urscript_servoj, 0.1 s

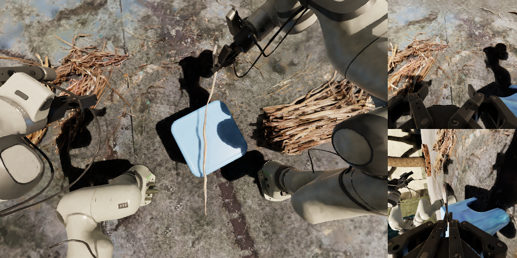R joints 25 26 -13 -96 61 82 -34, 478 -23 304, -54 72 -43, 15 -42 -89, 5. L joints 5 -63 6 -162 1 127 8, 351 437 386, 48 -2 -88, -1 -100 2, 88. Camera 196 76 861, 8 -1 -100, -3 -100 1
servoj([0.4340, 0.4543, -0.2317, -1.6814, 1.0663, 1.4287, -0.5872]) # right
rq_move(239) # right
servoj([0.0834, -1.0962, 0.1021, -2.8269, 0.0121, 2.2177, 0.1345]) # left
rq_move(0) # left

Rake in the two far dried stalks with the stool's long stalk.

servoj([0.4542, 0.3708, -0.2779, -1.7505, 1.0127, 1.5265, -0.4343]) # right
rq_move(255) # right
